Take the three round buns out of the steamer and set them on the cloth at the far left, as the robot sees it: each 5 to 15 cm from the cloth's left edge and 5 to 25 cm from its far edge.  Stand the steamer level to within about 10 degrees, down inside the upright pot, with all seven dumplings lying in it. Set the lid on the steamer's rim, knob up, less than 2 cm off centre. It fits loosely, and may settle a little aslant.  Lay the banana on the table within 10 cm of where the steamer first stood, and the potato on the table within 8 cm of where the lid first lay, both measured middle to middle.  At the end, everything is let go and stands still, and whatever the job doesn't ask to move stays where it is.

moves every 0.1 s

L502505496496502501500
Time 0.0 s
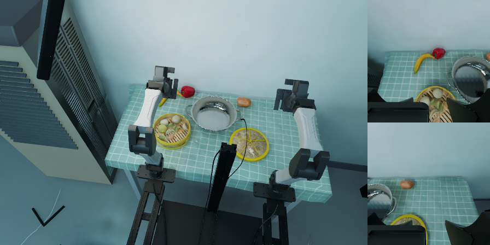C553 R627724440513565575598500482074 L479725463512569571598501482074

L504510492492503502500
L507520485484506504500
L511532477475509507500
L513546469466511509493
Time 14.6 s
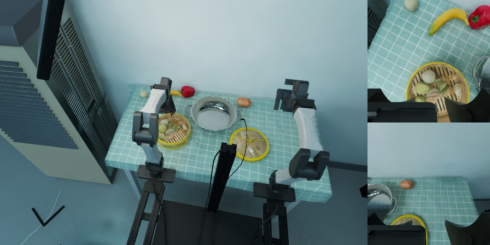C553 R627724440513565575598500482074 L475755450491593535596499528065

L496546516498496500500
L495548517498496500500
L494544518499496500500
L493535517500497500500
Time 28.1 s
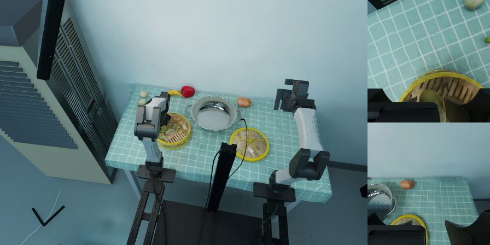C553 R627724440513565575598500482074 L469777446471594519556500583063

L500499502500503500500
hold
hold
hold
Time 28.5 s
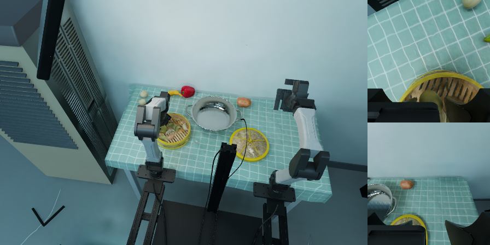C553 R627724440513565575598500482074 L469777446471594519557501582063

hold
hold
hold
L501499501501500499494
L501499501501500499494
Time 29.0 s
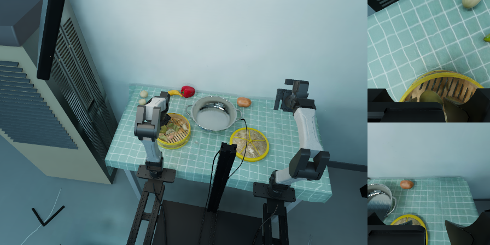C553 R627724440513565575598500482074 L469777446471594519558501582056

L501499501501500499488
L502500500500500499488
L502499500500500499488
L502500500500500499488
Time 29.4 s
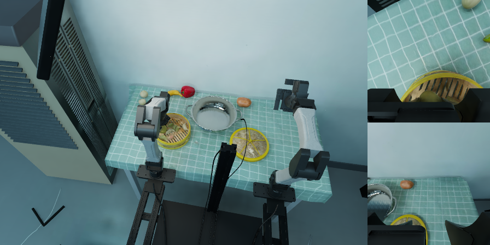C553 R627724440513565575598500482074 L469777446471594520558501582044

L501500500500500500488
L501500500500500500488
L501499500500500500488
L501500500500500500494
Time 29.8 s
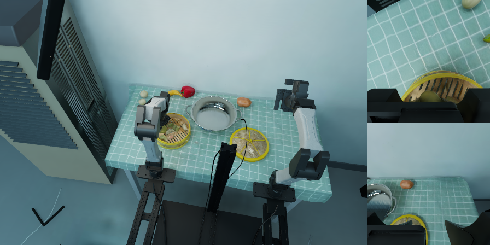C553 R627724440513565575598500482074 L469777446471594520558501582042

L501500500500500500494
L501500500500500500494
L501499500500500500504
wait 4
L500490500
L500480500
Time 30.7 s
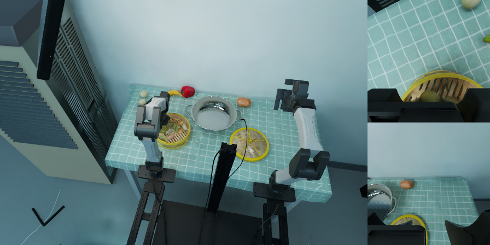C553 R627724440513565575598500482074 L469776446471594520558501582042

L500461500
L499446499
L487446510500507500500
L475454518499513500500
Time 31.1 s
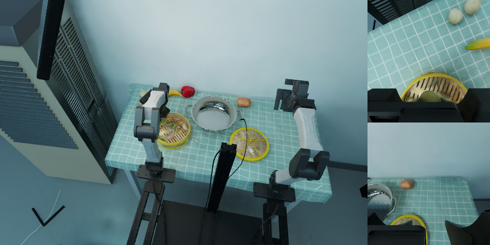C553 R627724440513565575598500482074 L469764450472593523558498581042

L460478529497521501500
L452499537494528503500
L451516545493533503500
L451519555497535502500
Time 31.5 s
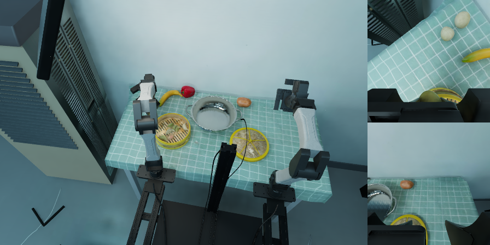C553 R627724440513565575598500482074 L452762463476594523574502568042

L451514564502536501500
L450510568505535501500
L454509564505533501500
L458510557504531501500
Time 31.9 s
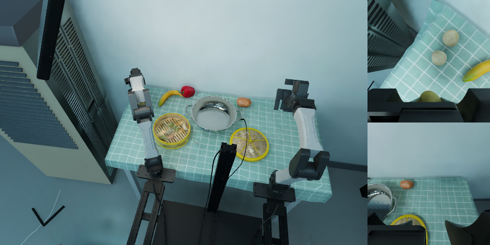C553 R627724440513565575598500482074 L436767483485594530590500544042

L470519543502525501500
L479527532501519501500
L489532517500512500500
L494533512500508500500
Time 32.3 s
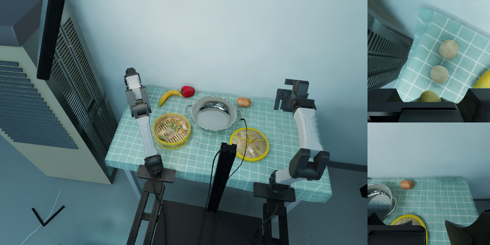C553 R627724440513565575598500482074 L430775491490594532596500529042

L495528510502505500500
L495526508502503501500
L495521503
L496518499
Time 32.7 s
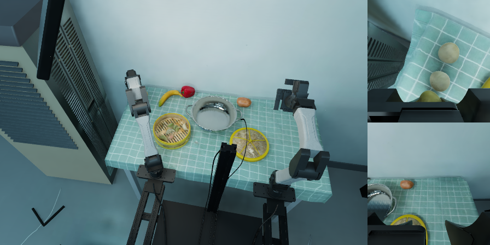C553 R627724440513565575598500482074 L430779494490593535596500527042

L497515497
L497513497
L498513496498501500522
L498511496498501499522
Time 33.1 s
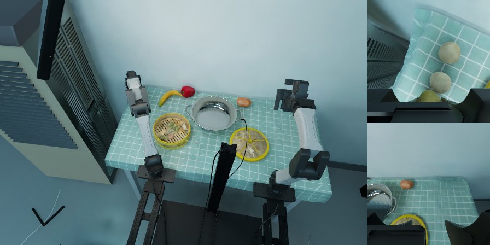C553 R627724440513565575598500482074 L430781494491593535597500526058

L498508496499500499515
L498504498
hold
L501498501
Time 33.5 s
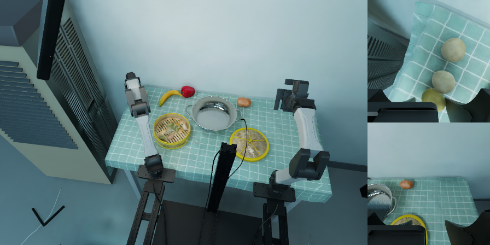C553 R627724440513565575598500482074 L429783493491594534597500526064

L501498502
L501498501
L501498501
L501498501
L501498501
hold
L501498501
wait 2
R494507494498496500500 L501487498
R488514488497492500500 L502476496
R477528476493485499487 L505460488
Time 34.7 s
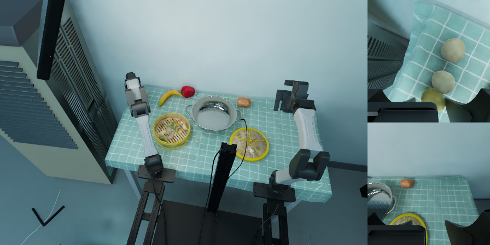C553 R626726438512566574599500484069 L429783493492594533597499526064

R466539467491477499487 L508444481500501500500
R455547459489470499485 L514438469501503501500
R450553454487465499492 L519438459502505501500
R450554453487464499485 L524450447500506501500
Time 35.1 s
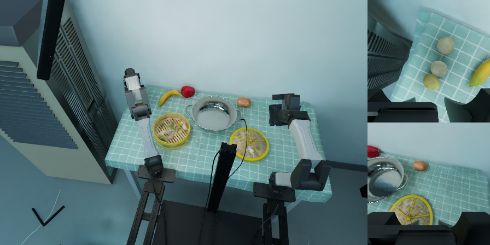C553 R614740426495574567599498510044 L431768486491593536597500525064

R451554452486465499495 L529466438496508500500
R461550468489473500493 L533477435494509499500
R470545485492480500500 L534479434494509499500
R481534500496489501500 L533477434495508499494
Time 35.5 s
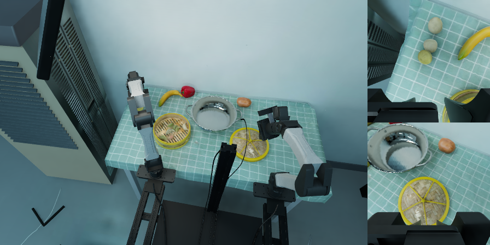C553 R604754416481581555594500534035 L439762470493594534598500519064

R487525511500493501500 L532474435496508499494
R491514512502495501500 L532474435497508499488
R493507509502496501500 L532476433496507499490
R494504505502497501500 L531480433495507499488
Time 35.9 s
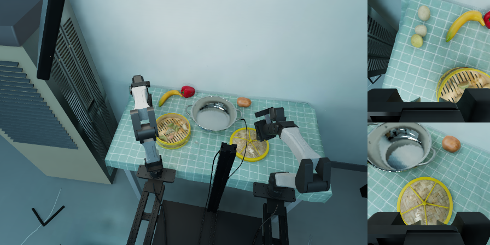C553 R602759418479581554593500537035 L449753451496594535599500511043

R495505503501497501500 L530482434494506499500
R495506501500497501500 L524498447494505499491
R495507500499497501500 L519512459493503499500
R496506499499497501500 L511522474493501499500
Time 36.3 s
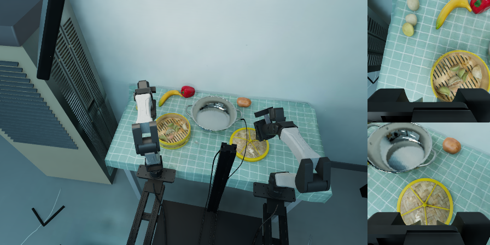C553 R601759419478581555593500538035 L456752439499594533600500505033

R497504499 L506524486494500500500
R498502500 L502513494
L501506500
L500502502
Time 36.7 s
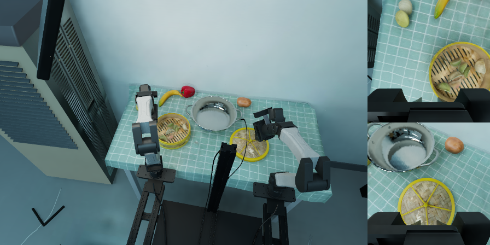C553 R600760419476581554592501539035 L457756436499596529600499504034

L501502501
L501502500
L501502499
L500502498
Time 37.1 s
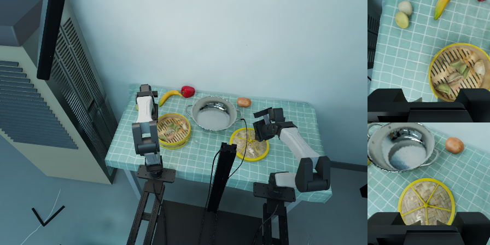C553 R600760419476581554592501540035 L458756437500595530600499504034

L499501498
hold
hold
L498499500
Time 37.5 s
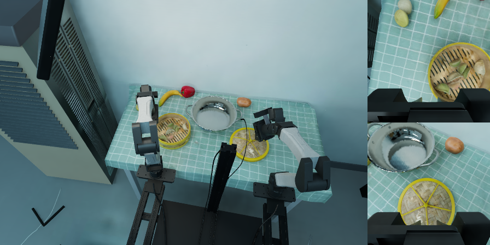C553 R600760419476581554592501540035 L458756436500596529600499505034

L498499500
hold
R497509503 L499510503
R493518506 L500521507
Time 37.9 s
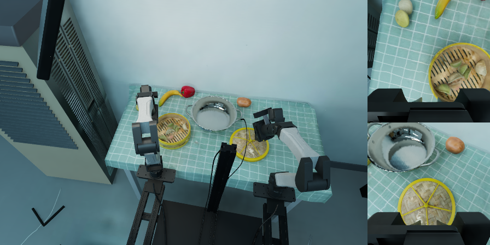C553 R600761419476581554592501540035 L458757436499596530600499505034

R489528511 L500536512
R488531516 L500545518
R491524521503504500500 L499547521
R495517525505505500500 L498544523
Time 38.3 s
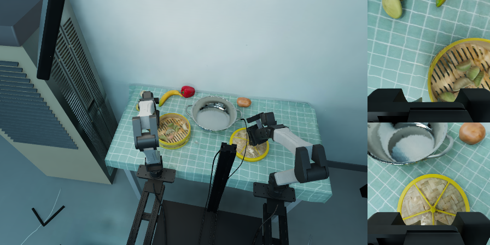C553 R595773419473584548590504544035 L458772438499597526600499505034

R498510526506506499500 L498533523505499500500
R499508524506506499500 L499525522505499500500
R501504518505505499500 L499514517504500500500
R504500512504505499500 L499508512
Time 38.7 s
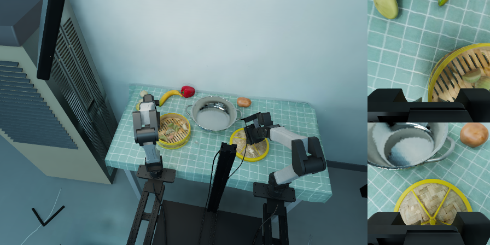C553 R593777424473582550590503544035 L458779442499596529600499506034

R505498509503505499494 L500504507501500500494
R505498506502505499494 L500504503500500500494
R506498505502505499490 L501505501499500500493
R506499504501505499500 L501505500
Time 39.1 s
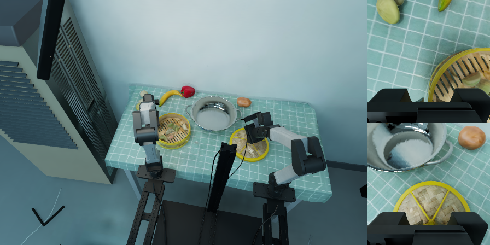C553 R593777425473581552590502543023 L457779444498595532600500505023

R505499503501505499474 L500505499498500499474
R504499502500504499481 L500503499498500499481
R503500501500502499489 L500501499499500500490
R502499501500501499490 L500501499499500499495
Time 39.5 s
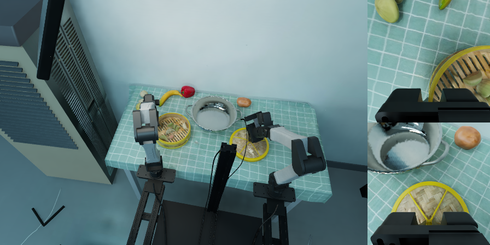C553 R594777426475581553591501541011 L457780444498595531600500506006

R501499500500500500490 L500501499499500499495
L501501499499500499495
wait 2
R500491499 L500492499
R501482499 L500484499
R501468498 L500467498
R502454498 L499450498
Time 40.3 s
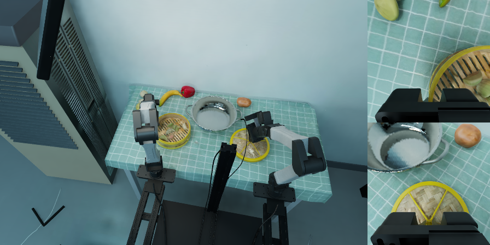C553 R594776425476582551591502540011 L457779443498596529600501506006

R502443500 L498431500
R503440500 L498418502505501500495
R504445495 L502412500505501500495
R505450491 L507412496504501499495
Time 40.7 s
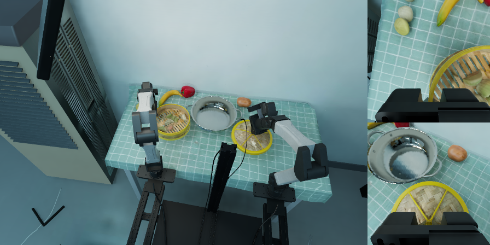C553 R594758427476580554592501540011 L456758446497596529600501506006

R504460489 L526428499
R503466490 L543443502
R502477491 L560467507
R502483492 L565483512498499497495
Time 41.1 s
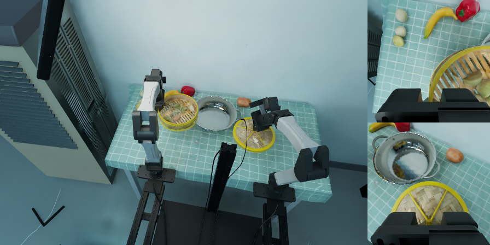C553 R595751426476582553592501539011 L467744451498595531600502501006

R502486494 L562491516499496498495
R501486497 L560489521502495498495
R501484500504499500490 L561485526505494497495
R500484501504499500490 L562482528506494496495
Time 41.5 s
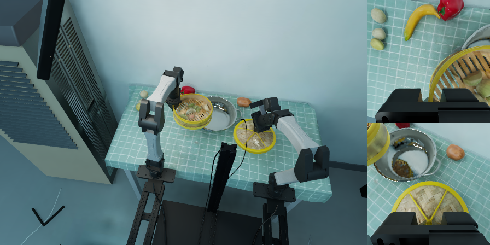C553 R595751424477583551592502539011 L490747458497597525600503498006

R500485502504499500490 L562482528506495496495
R500490502503498500490 L563482527506495496495
R500497500 L559483524505496496495
R500502499 L555482522505496496495
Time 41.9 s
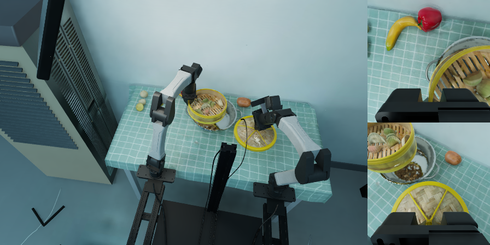C553 R595747425476581554592500540011 L510748467498596527600503499006

R500502499 L541488516504496497495
L529494510504496497495
L514498503503497497495
L507498502503497497495
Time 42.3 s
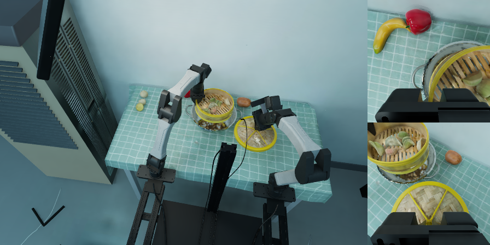C553 R595747425476581553592500540011 L518752470497596526600503500006

L504493502504498496495
L505491503505498496495
L507487506506499495495
L508484508507499495495
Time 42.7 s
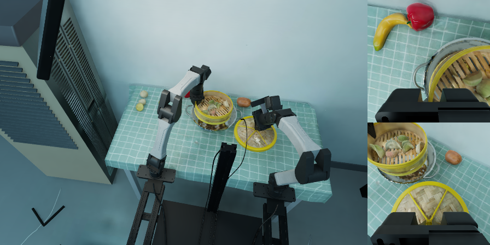C553 R595747425476581553592500540011 L518754469495597524600505501006

L508483508507499495495
L508483508507499494495
L508483507507499495495
L507484506506500495495
L505484504505500496495
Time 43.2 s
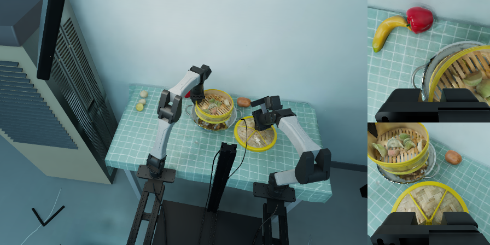C553 R595747425476581553592500540011 L519754471496596526600503502006

L504485502504500497495
L503485501504500497495
L503487501503500497495
L501490500502501498495
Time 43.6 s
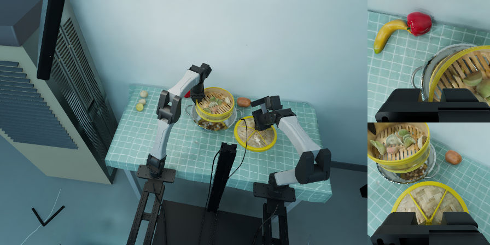C553 R595747425476581553592500540011 L519751471498595530600501502006

L501496500
L500502499
L500505499
L500505499
L500505499
L500505499
L500504499
L500505499
L500504499
L500504499
L500514499
L500524499
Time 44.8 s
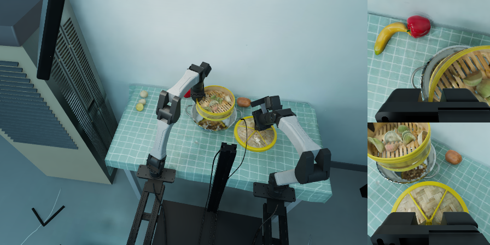C553 R595748425477581553591500540011 L520750471500595531600500502006

L500538499
L499547498
L500545499
L502540503503500499495
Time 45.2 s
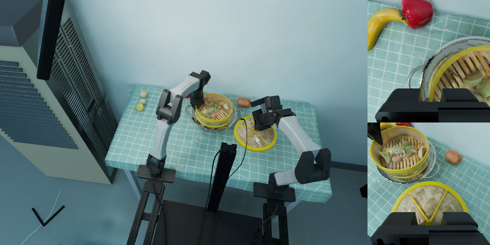C553 R595748425477581553591500540011 L519762469497596527600502502006

L504531506504500498495
L504526506504500498495
L504523506504500498495
L502524503
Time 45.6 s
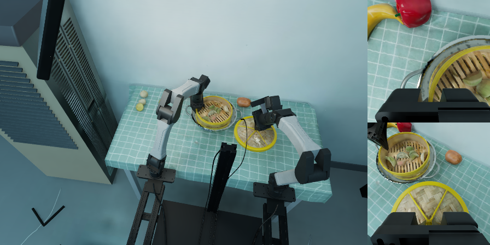C553 R595748425477581553591500540011 L520770471499596529600501502006

L500520500
L499514499
L499510499
L499510498
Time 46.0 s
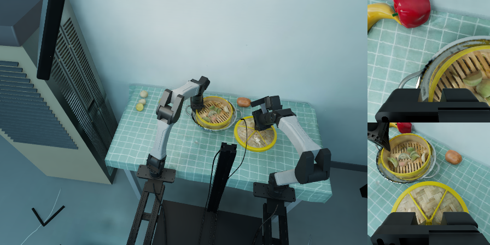C553 R595748425477581553591500540011 L520773472500595532600499502006

L498510496499500501519
L497510495498500502519
L497509495498500502517
L494509493497500503500
